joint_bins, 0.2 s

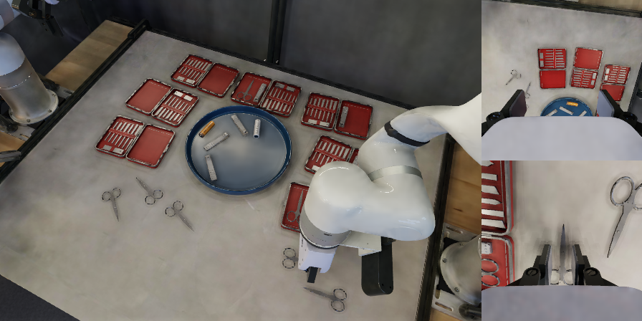R joints 15 -2 3 21 -6 22 190, -104 -239 17, 1 1 -100, -96 -26 -1, 22. L joints 0 -37 -1 51 4 91 -2, 19 273 337, 8 9 -99, 99 7 8, 89. Camera -358 -215 703, 50 23 -83, 40 -91 -1

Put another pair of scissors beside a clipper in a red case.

128 130 128 128 128 126 128 62 128 128 128 128 128 128 128 255
